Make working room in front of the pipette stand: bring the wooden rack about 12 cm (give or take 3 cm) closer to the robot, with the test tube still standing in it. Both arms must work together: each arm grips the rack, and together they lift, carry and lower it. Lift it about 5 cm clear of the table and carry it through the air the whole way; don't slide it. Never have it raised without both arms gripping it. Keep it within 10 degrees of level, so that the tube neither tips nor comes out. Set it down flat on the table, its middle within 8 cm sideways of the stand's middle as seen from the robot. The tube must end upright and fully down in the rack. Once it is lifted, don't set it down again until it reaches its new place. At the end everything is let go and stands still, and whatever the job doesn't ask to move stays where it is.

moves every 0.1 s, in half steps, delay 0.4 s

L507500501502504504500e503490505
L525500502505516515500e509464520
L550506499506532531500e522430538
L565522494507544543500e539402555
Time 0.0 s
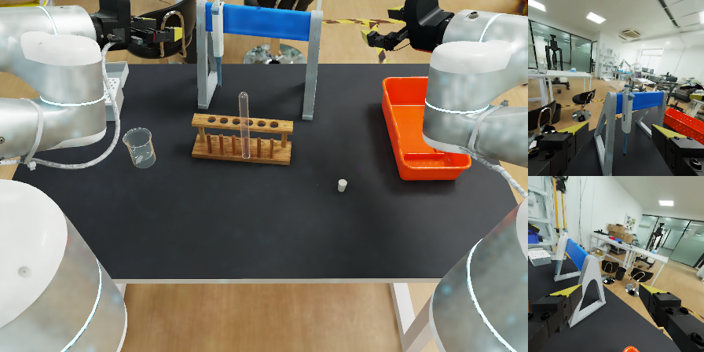C552 R563643468443535574574483565086e645602326 L447645466564536568576483437085e363593323

L568550484504554551500e556386567
L564576468499560558500e574382573
L542600454492562563500e591388577
L515614442485560562500e598402573
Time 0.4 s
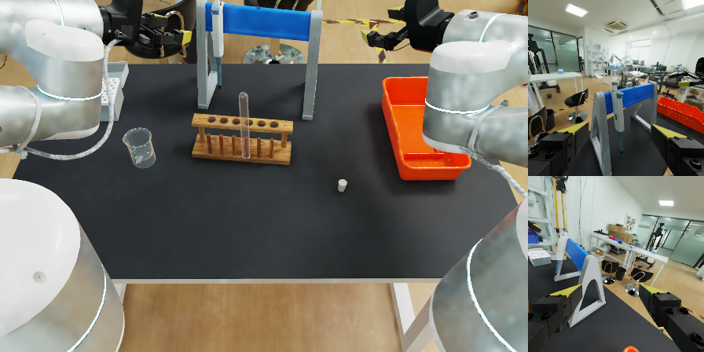C552 R563643468443535574574483565086e645602326 L455646464569543558565496424085e366584328

L485614441482554557500e600420568
L465602444481544549500e593440556
L458580453483532539500e573462543
L469548472489520523500e546480527
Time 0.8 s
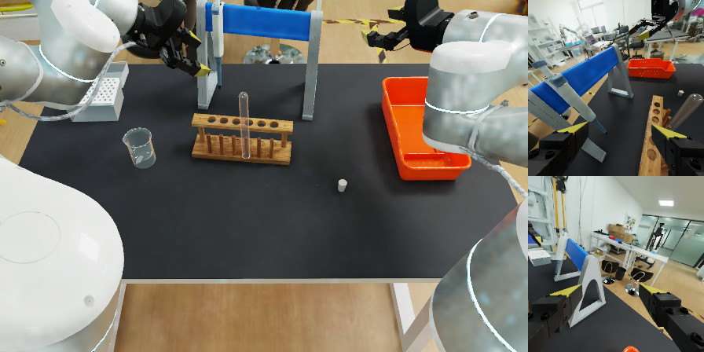C552 R563643468443535574574483565086e645602326 L466662455564573525523512404085e380562341

L485520492495508509500e520492510
L494506501
L496502500
hold
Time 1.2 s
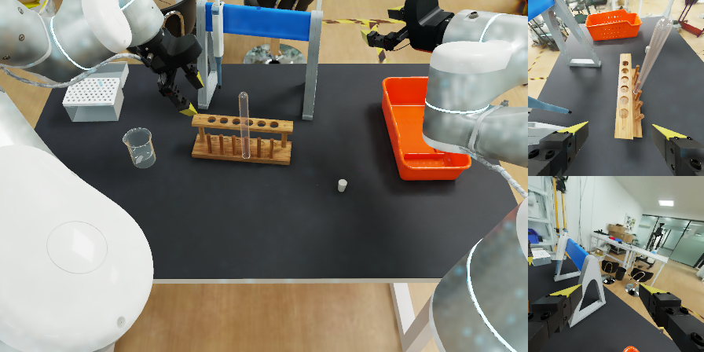C552 R563643468443535574574483565086e645602326 L461680443542591499491502400085e396550351

hold
hold
hold
hold
hold
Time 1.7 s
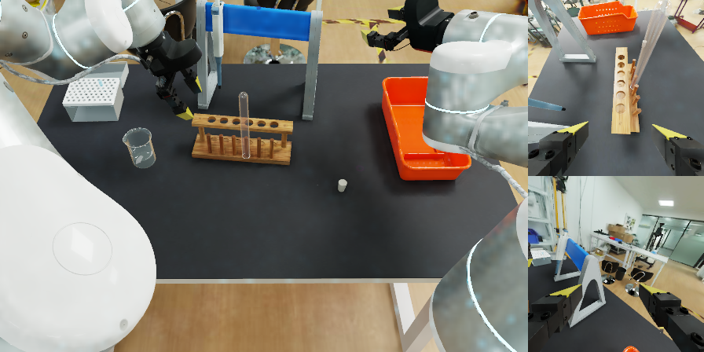C552 R563643468443535574574483565086e645602326 L459681443540592497489501401085e398549352

R494496501e500502500
R478486501504494503500e499504503
R461480501506486504500e496508506
R433456498505482506500e494512507
R420452495509476505500e493518512
R418462490508472503500e491520513
R406462478505470502500e490522516
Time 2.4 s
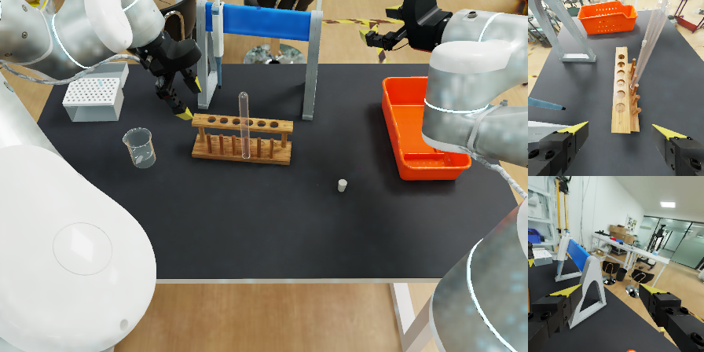C552 R560642468440534573572482567086e645603326 L459681442540592497489501401085e398549352

R400472470503468496500e488524517
R399490459498466492500e486528518
R408510455498466486500e484528518
R420532451493470481500e484528518
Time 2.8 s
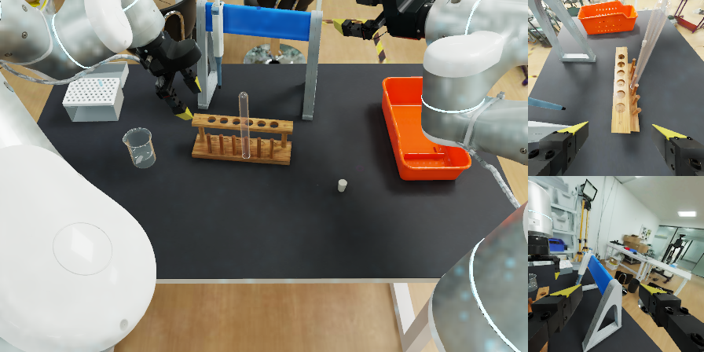C552 R542633465426528561558481579086e644606328 L459681442540592497489501401085e398549352

R432552450489474476500e484526518
R447572452487476473500e483526519
R465586459485480467500e483526519
R485596467484486466500e483524519
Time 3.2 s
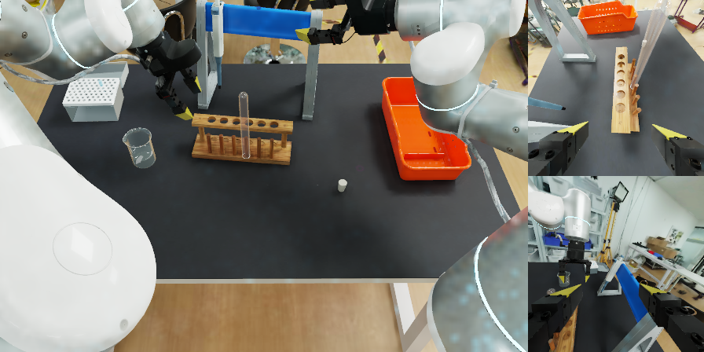C552 R520634454415536539534480592086e641611331 L459681442540592497489501401085e398549352

R503596479484492466500e483522517
R517598483484498466500e485520516
R524588491487502467500e486518513
R529578495488502470500e488516512
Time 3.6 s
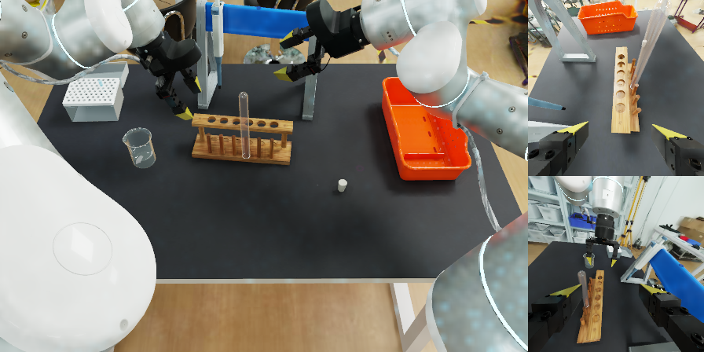C552 R509651442421559518513486598086e638616334 L459681442540592497489501401085e398549352

R527560501489502476500e488512512
R523544502492504484500e491508509
R513522505498504490500e495504504
R505508502e496502502
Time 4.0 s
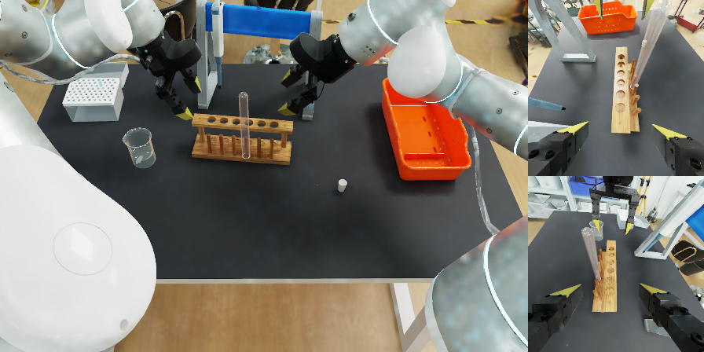C552 R512672437439579508508496600086e636620337 L459681442540592497489501401085e398549352

hold
hold
hold
hold
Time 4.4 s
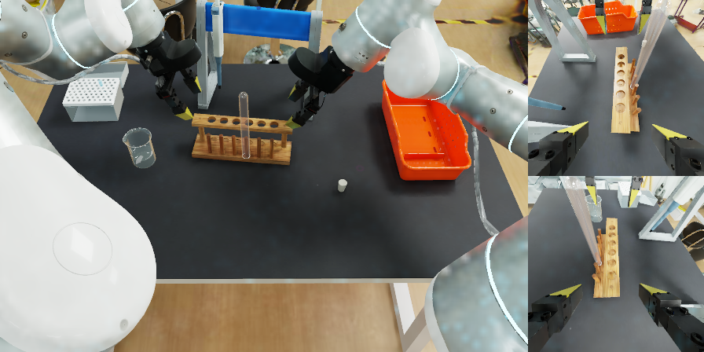C552 R516680437448585506510500599086e634622338 L459681442540592497489501401085e399549352

R498512501500500500491 L505510497500500500491
R496524500500498500491 L509520496501500497491
R495526498500498500495 L513524494501500497495
R495524498498500501490 L512524492499498498490
R496522500500500500490 L511524495497498499491
R496522500500500500495 L509522496497500499495
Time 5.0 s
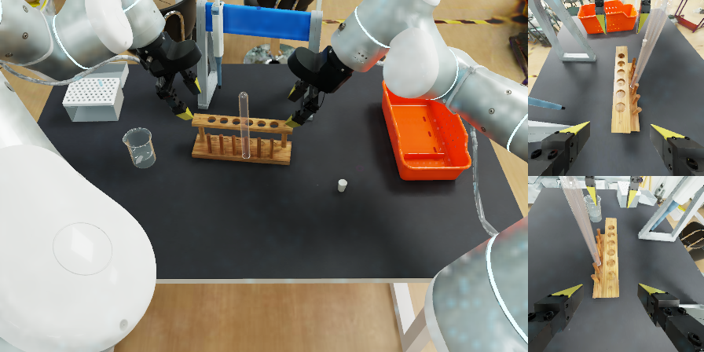C552 R515681437448585506510499599080e634623338 L459682443540592497489501401079e399550352

R495520498 L506518499
R496518500500500500492 L504516500501500497492
R497516499500498500492 L504516500501498497493
R497516499 L504516498
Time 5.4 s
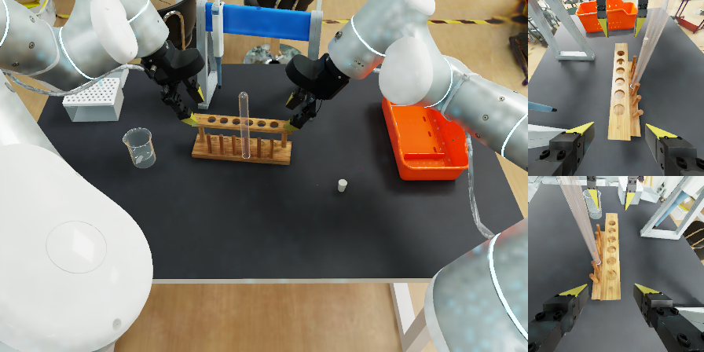C552 R514685437448585505510500600069e633625339 L461687441541591496490501401068e398552354

R496514502 L504514500
R496512502 L504512500
R497510499 L504510500
R497510499 L503508501
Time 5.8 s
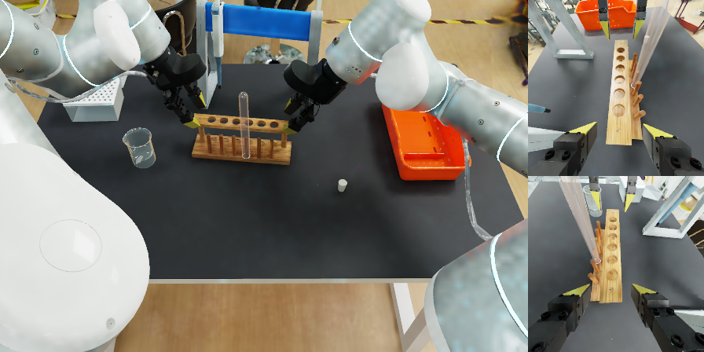C552 R514689437448585505509500600062e632626339 L462690441542591497490501401061e398555355

R498510501 L504508503
R498508501 L504508503
R498508501 L504508500
R497508499 L504508500
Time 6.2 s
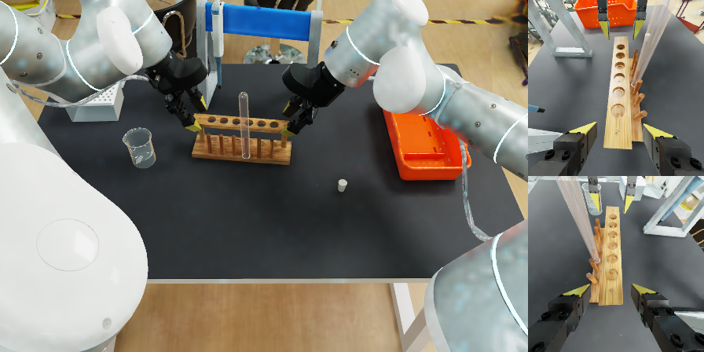C552 R513691437448585505509500600061e631627339 L462692441542591497490501400061e399556356

R497510499 L504508500
R497510499 L503508501
R498510501 L503508501
R498510501 L504508503
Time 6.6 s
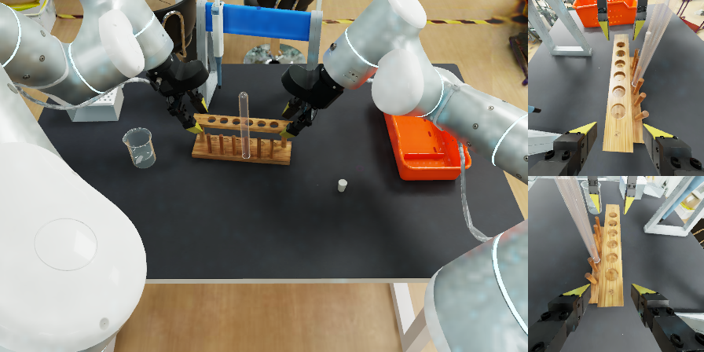C552 R513692437448585505509500600061e631628339 L463694441542591497490501400061e399557357

R498510501 L505508502
R497508499 L505506502
R499504498500500500460 L503504501500500500460
R500502500500500500460 L501500502500500500460
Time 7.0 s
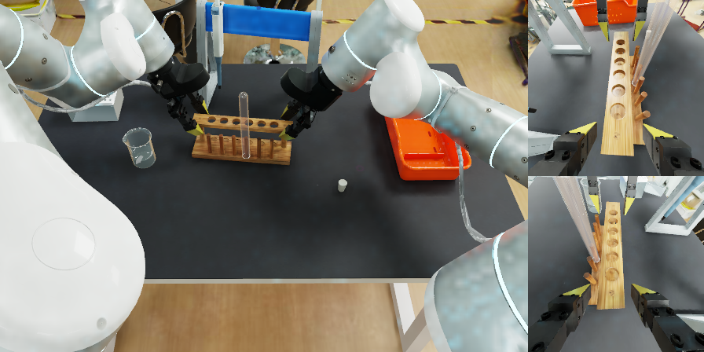C552 R512694437448585505509500600061e630629339 L463695441542591497490501400061e399558358

R500502500500500500460 L501500502500500500460
R500502500500500500466 L501500502500500500466
R500502500500500500466 L501500502500500500466
R500502500500500500466 L501500502500500500466
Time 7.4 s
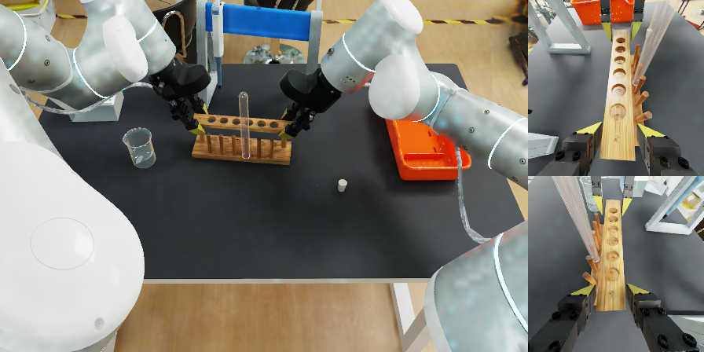C552 R512695437448585505509500600041e630629340 L463697441542591496490501400040e400559358

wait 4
R499496498 L502494499
R499490498 L502490499
R500480500 L502478499
R500468500 L500470500
R498474501 L499476503
R498474501 L499476503
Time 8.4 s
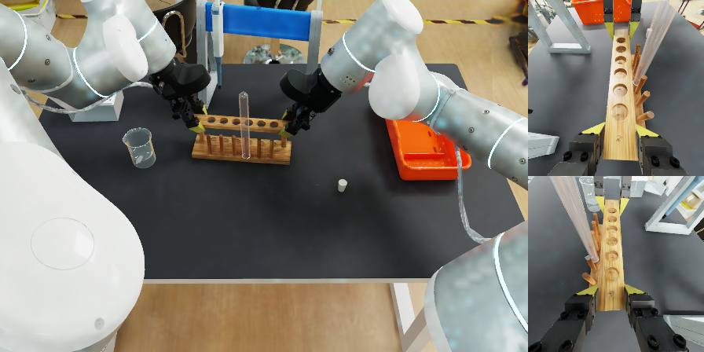C552 R512695437448585505509500600035e630629340 L463696441541591496490500400035e400559358

R497470499 L498472501
R498476501 L499478503
R498474501 L499476503
R496470497 L500472500
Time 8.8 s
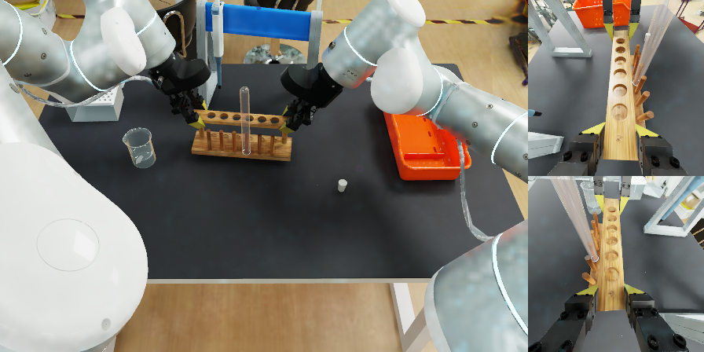C552 R512691437448585505509500600035e631627340 L464692441542591496490500400035e400556357

R497474499 L499478503
R497474499 L499476503
R497470499 L500472500
R498474501 L499478503
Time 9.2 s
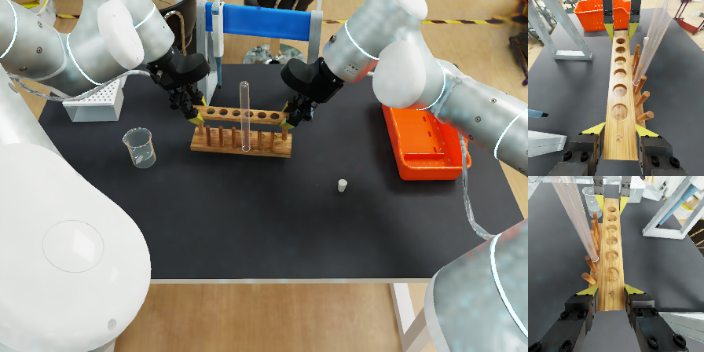C552 R512687437448585505509500600035e631626340 L464688441541591496490500400035e399554356

R497486499 L499488503
R496494497 L498496501
R496494497
R497494499
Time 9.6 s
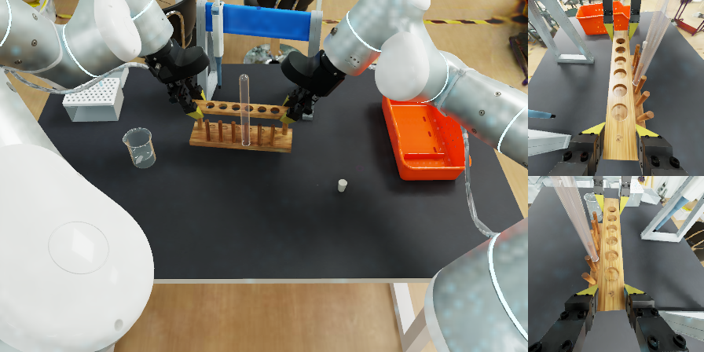C552 R512683437448585505509500600035e632624340 L464684441542591496490500400035e399551354

R497494499
R497494499
R499496498
hold
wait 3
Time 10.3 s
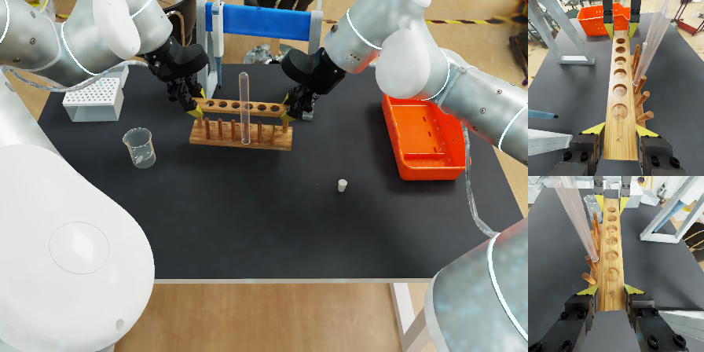C552 R512682437448585505509500600035e632623340 L464683441542591496490500400035e399551353

R499500487 L500500487
R499500474 L500500476
R501500469 L501500469
R500502467 L501500469
R500502467 L501500469
R500502467 L501500469
R500502467 L501500469
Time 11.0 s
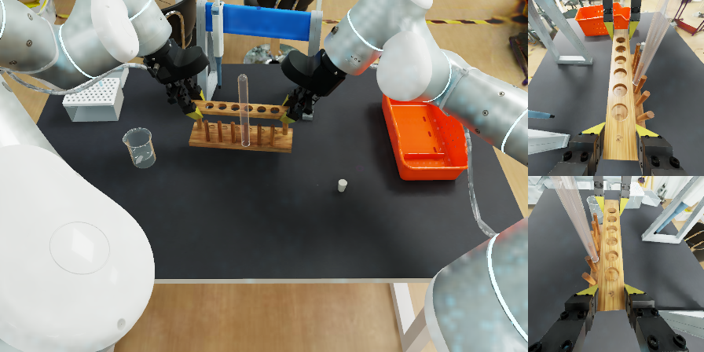C552 R512681434448585505509500600035e633623339 L464683438541591496490501400035e398550352

R499504474 L501502473
R499504474 L501502473
R500502471 L500500471
R500502467 L501500469
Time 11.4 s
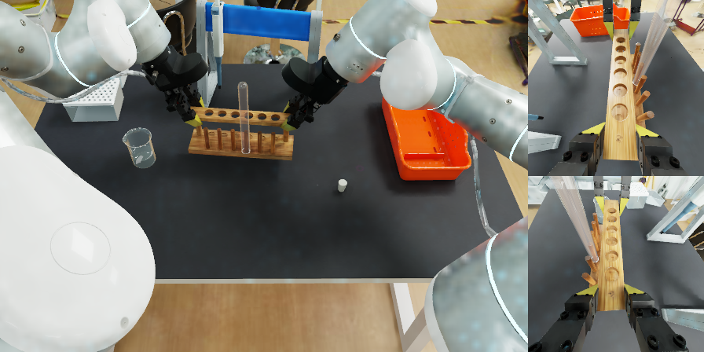C552 R512681428448585505510500600035e636623335 L464683432541591496490501401035e396548349

R500502467 L501500469
R500504467 L500500467
R500504467 L500500467
R500504467 L502502466
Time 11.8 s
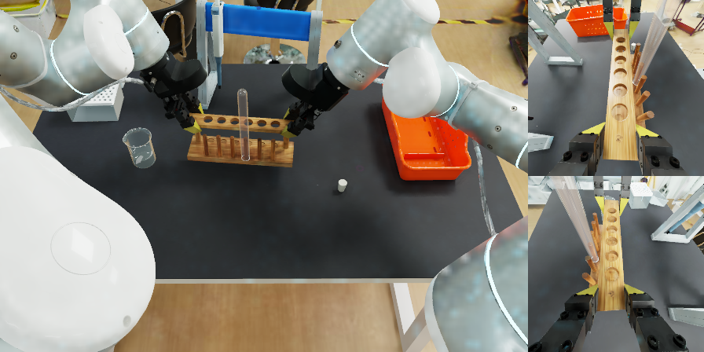C552 R512681423448585505509500600035e638623332 L464683427541591496490501400035e394547347

R501504473 L501502473
R501504473 L502502475
R502506471 L502502472
R501506478 L501504478
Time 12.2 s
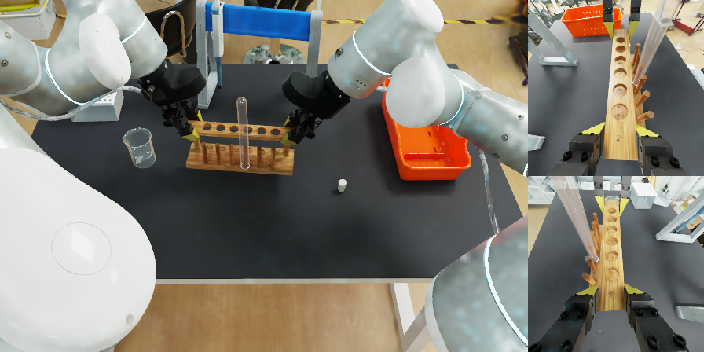C552 R512681417447585505509500600035e640622328 L464683421541591497490501400035e393545344

R499510478 L501508478
R501512478 L501510478
R501518478 L501516478
R500522482 L501518484
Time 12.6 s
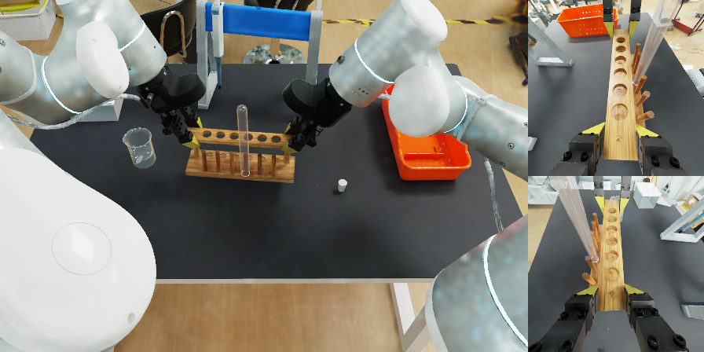C552 R512682412447585505509500600035e642622325 L464684416541591496490501400035e391544342

R501518488 L502514490
R501518493 L502516495
R501520497 L501518497
R500522496 L501518497
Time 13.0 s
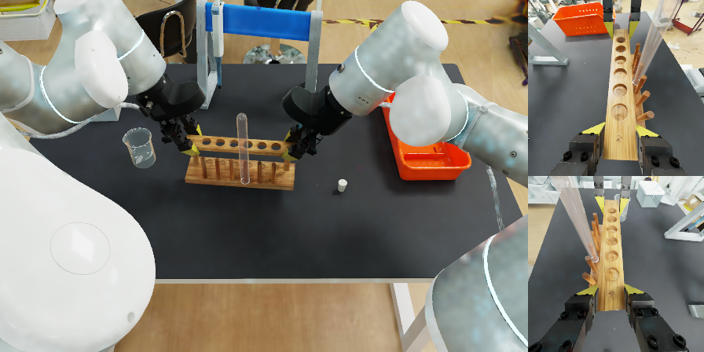C552 R512684409447585505509500600035e642622323 L464686413541591497490501400035e391545341

R501516497 L502514499
R502516499 L503512501
R501516502 L501512502
R501516502 L501514502
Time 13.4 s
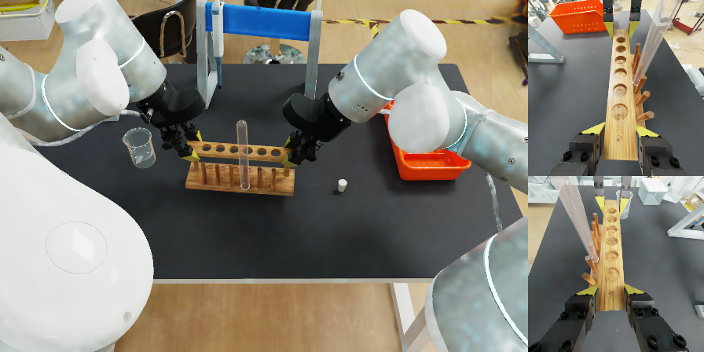C552 R512686407448585505509500600035e642624322 L464688411541591496490500400035e390546342

R501516502 L501514502
R501516502 L502512504
R501514502 L501510502
R503514501 L501510502
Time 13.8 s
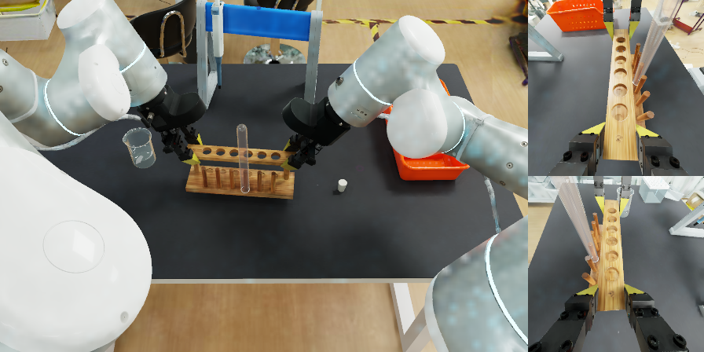C552 R512689407448585505509500600035e642625322 L464691411541591496490500400035e390548343

R503514501 L501510502
R501514502 L502510504
R501514502 L502510504
R503514501 L501510502
